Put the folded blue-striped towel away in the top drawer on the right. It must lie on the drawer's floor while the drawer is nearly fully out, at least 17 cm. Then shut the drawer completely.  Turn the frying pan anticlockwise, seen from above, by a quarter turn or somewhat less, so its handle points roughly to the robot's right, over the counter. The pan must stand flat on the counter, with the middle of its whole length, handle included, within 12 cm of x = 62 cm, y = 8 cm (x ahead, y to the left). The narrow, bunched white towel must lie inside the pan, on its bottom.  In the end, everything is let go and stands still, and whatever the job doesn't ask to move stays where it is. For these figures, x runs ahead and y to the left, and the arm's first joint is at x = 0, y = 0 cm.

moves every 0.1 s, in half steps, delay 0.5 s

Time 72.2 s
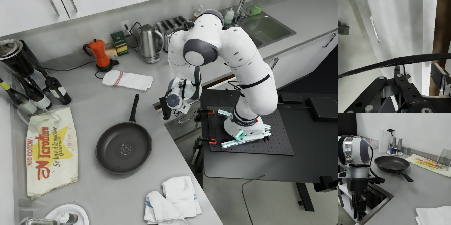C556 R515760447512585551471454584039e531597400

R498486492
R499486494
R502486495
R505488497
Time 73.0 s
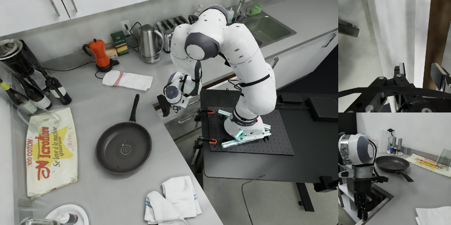C556 R512759447510589545466460585039e534595404

hold
hold
hold
R497514504
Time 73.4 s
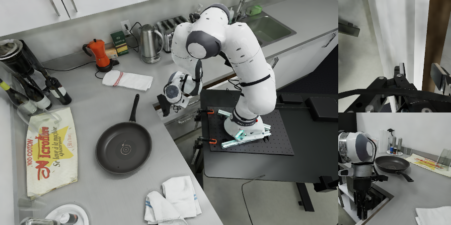C556 R513758446511588545466460585039e535594404

R496528504498498501500
R493544508496498500500
R492560511494498501500
R491566504491496500500
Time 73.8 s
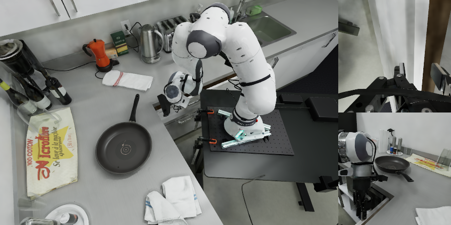C556 R514758447511588546466460585039e534595404

R493568495489496501500
R496556479489496501500
R498544470489496501500
R500500500500500500500
R500500500
hold
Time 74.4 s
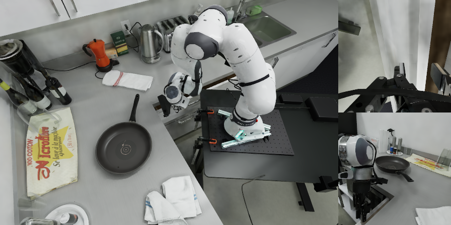C556 R514762447513589544466462586040e533597405

hold
R500508500496506497500
R497516499491514496500
R496524500486522494500
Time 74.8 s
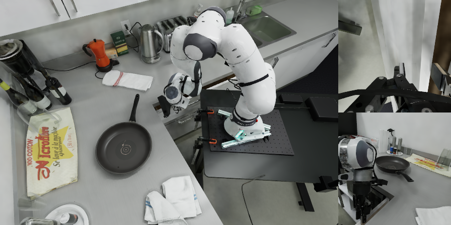C556 R514762447513589544466462586040e532598406

R495534498483526493500
R497538490483522493500
R502540481486518494500
R506536468491512496500
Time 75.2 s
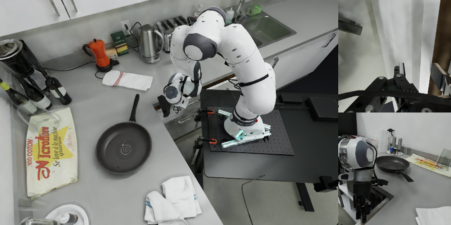C556 R514762447515589543468464587040e533598407

R511534454494508496500e496522524
R514534444495506498500e495518516
R516532434495506498500
R517530431494504501500
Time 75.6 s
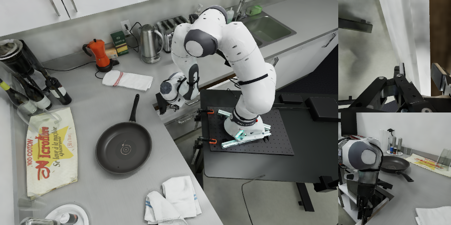C556 R513763448522591534478470593040e534598411

R516528429
R516524429496504502500
R516522429
R514520430
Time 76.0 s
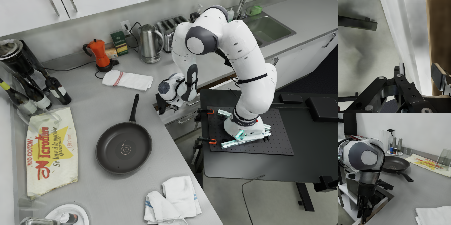C556 R514764444525591533480472594040e535599413

R513518431499502503500
R513516431
R511514432499504503500e489504483
R511512432e490504485
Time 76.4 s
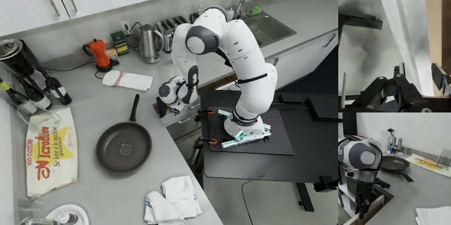C556 R516765438526591531481473595040e535599412

R508510436
R506508445
R504508453
R502506459
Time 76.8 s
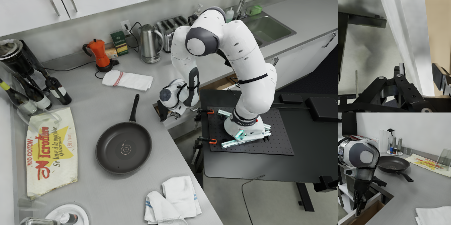C556 R519766431527591531482473595040e534599410

R501506462500502504500
R501504462
R498504465
R497504463
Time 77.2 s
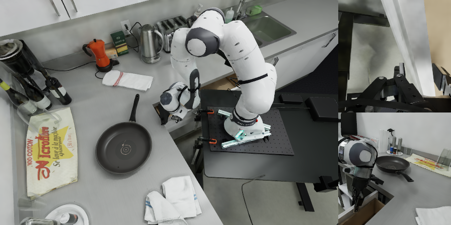C556 R520767425528591530483474595040e533599409

R496504462
R496504466
R494504470
R493504472
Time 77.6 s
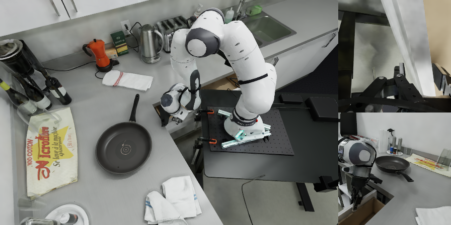C556 R521767423529591529484474595040e533598408

R492504475
R493504477
R493504477
R494504479
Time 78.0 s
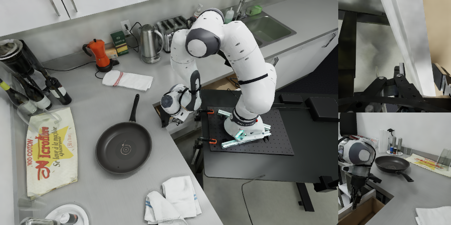C556 R522767421529591529484474595040e533598408

R494504483
R496504488
R498504496
R498504496
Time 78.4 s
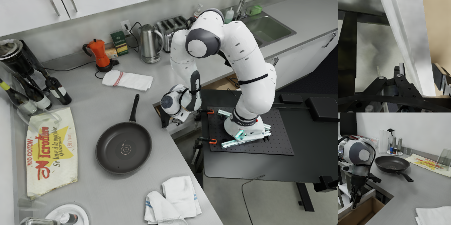C556 R522767420528591530484474595040e533598407

R498504496
R497500504
R496496509500500500500
R495472512
